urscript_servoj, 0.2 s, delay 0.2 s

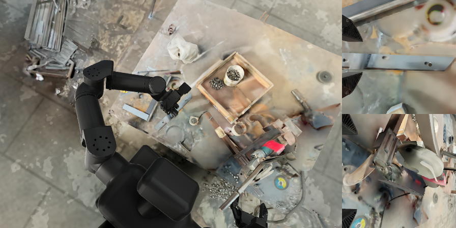R joints 61 -7 -45 -160 -29 41 28, 272 -335 231, 80 20 -56, 24 -97 1, 108. L joints -63 59 -85 -108 144 39 72, 345 221 84, 1 2 -100, -3 -100 -2, 51. Camera 133 33 1273, 17 14 -98, 66 -75 0
servoj([1.0693, -0.1238, -0.7877, -2.7881, -0.5013, 0.7215, 0.4867]) # right
rq_move(0) # right
servoj([-1.0956, 1.0245, -1.4750, -1.8908, 2.5187, 0.6831, 1.2565]) # left
rq_move(134) # left

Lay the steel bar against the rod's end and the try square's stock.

servoj([-1.1219, 1.0113, -1.4992, -1.8846, 2.5369, 0.6949, 1.2407]) # left
rq_move(132) # left
